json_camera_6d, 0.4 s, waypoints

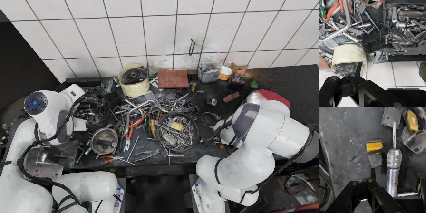R 450 235 1135, 0 53 85, 5 -85 52, 55. L -366 -1 846, 0 3 100, -100 1 0, 88. Camera 1127, -2 -51 -86
{"right": {"position": [0.450, 0.235, 1.135], "rotation": [-0.999, -0.044, 0.028, 0.052, -0.850, 0.525], "gripper": 0.055}, "left": {"position": [-0.366, -0.001, 0.846], "rotation": [0.009, 1.000, -0.026, -1.000, 0.009, 0.000], "gripper": 0.088}}

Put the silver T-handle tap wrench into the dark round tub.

{"right": {"position": [0.456, 0.236, 1.140], "rotation": [-0.999, -0.027, 0.029, 0.038, -0.856, 0.515], "gripper": 0.056}, "left": {"position": [-0.366, -0.001, 0.846], "rotation": [0.009, 1.000, -0.025, -1.000, 0.009, 0.000], "gripper": 0.088}}
